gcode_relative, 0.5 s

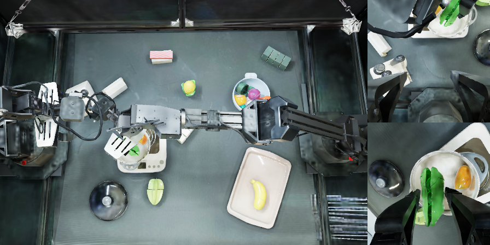R -13 162 126, -11 29 -95, 78 -57 -26, 33. L 33 286 209, 1 -35 -94, -100 -1 -1, 61. Camera -155 -1 994, 23 0 -97, -1 -100 0

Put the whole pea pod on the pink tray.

T1 G91 G1 X0.7 Y0.1 Z0.7 A0.1 B0.0 C-0.1 S0.0
